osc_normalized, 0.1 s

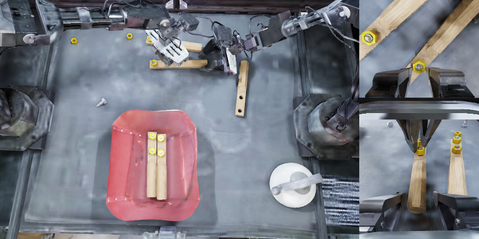R 214 -89 21, -10 84 -53, 99 10 -2, 40. L 201 26 38, 2 -3 -100, -73 -68 1, 18. Camera -246 -27 831, 30 1 -95, 3 -100 0

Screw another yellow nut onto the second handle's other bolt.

[0.000, 0.000, 0.000, 0.000, 0.000, 0.000, -0.26, 0.003, 0.003, -0.003, -0.002, -0.004, -0.305, 1.00]
